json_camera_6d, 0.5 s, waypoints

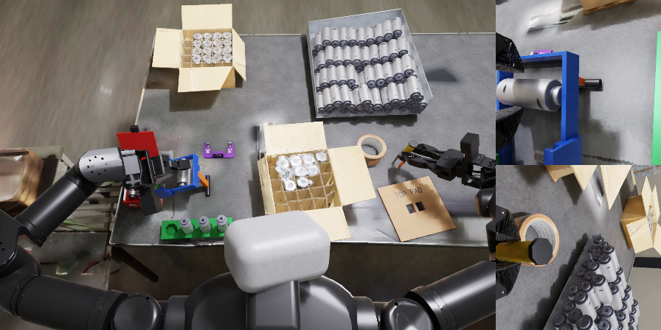R 523 -45 1181, -60 -31 73, 71 -63 31, 22. L -210 10 1150, 38 2 93, -90 25 36, 39. Camera 1153, -1 -46 -89
{"right": {"position": [0.523, -0.045, 1.181], "rotation": [-0.367, -0.707, -0.604, 0.709, -0.633, 0.311], "gripper": 0.022}, "left": {"position": [-0.210, 0.010, 1.150], "rotation": [0.221, 0.969, -0.114, -0.899, 0.248, 0.361], "gripper": 0.039}}

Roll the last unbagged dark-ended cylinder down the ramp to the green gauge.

{"right": {"position": [0.523, -0.029, 1.206], "rotation": [-0.356, -0.710, -0.607, 0.709, -0.629, 0.320], "gripper": 0.000}, "left": {"position": [-0.211, 0.007, 1.143], "rotation": [0.220, 0.969, -0.112, -0.897, 0.246, 0.366], "gripper": 0.040}}
